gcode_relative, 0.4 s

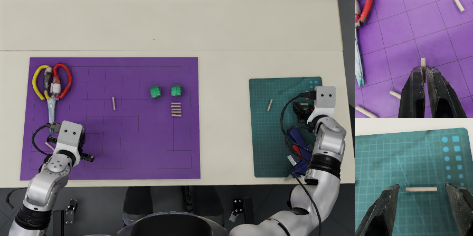R 340 -382 26, 64 -1 -77, -2 -100 0, 49. L 256 245 46, 63 -8 -77, -26 -96 -12, 4. Camera 149 1 864, 18 -2 -98, -1 -100 2

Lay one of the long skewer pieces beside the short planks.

T1 G91 G1 X0.0 Y0.0 Z0.0 A0.0 B0.0 C0.0 S49.5
T2 G91 G1 X8.1 Y-52.7 Z0.6 A1.9 B-0.9 C-16.1 S0.0
